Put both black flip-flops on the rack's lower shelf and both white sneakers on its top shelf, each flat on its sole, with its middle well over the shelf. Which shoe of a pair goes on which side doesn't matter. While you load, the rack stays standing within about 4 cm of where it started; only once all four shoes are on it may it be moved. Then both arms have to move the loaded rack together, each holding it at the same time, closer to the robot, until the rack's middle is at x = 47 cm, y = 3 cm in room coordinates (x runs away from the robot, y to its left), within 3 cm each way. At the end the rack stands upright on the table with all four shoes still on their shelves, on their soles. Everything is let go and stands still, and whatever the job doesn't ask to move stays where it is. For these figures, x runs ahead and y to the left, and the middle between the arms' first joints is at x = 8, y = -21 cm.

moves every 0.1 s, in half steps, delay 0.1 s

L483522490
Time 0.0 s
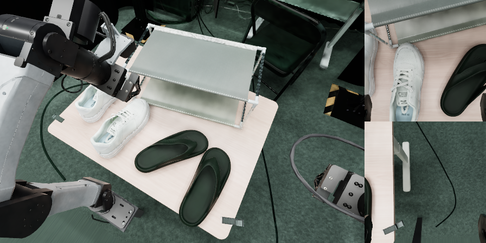C562 R581597266521589539587501451098 L464600335525588540582502443098

L466544480501502498500
L468540477
L467532475507508494500
L470532479513512493500
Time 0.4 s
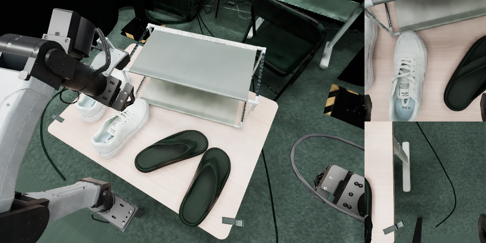C562 R581597266521589539587501451098 L457609332524589539584501445098

L460550473509512494500
L461554468509514494500
L464550472511516493500
L467552473510518491500
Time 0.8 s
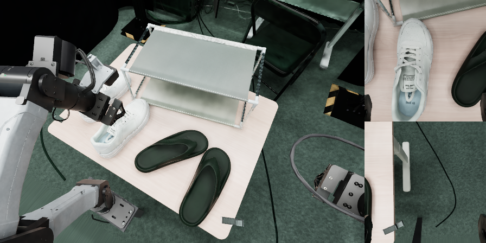C562 R581597266521589539587501451098 L447620326525588539584501446098

L467552473510518491500
L468552473513520493500
L470552470513522493500
L470552470513522493500
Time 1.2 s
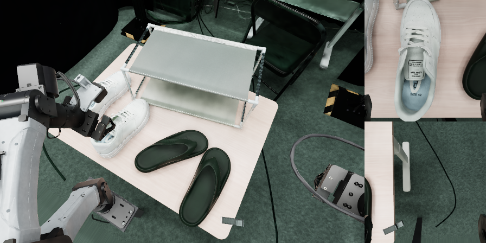C562 R581597266521589539587501451098 L439629321527588540584499445098

L475548473513522493500
L482542478513522493500
L489532482513522493500
L495522487513520493500
